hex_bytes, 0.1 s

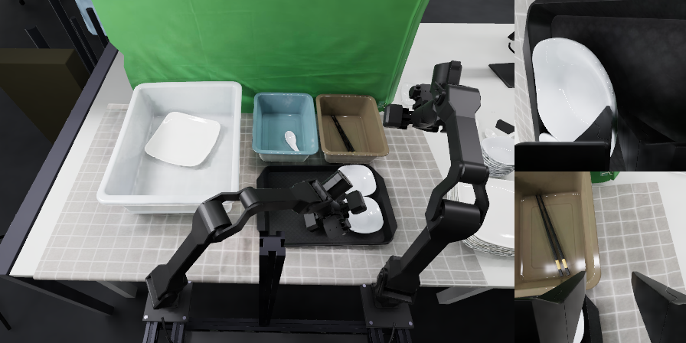R 445 631 599, 9 85 52, 99 -1 -15, 38. L 267 832 396, 63 77 8, -77 64 -9, 2. Camera 863, 0 82 57, 100 0 0

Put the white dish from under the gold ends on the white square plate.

8008008008008008008E17FB7F27FA80C7FD802FFF
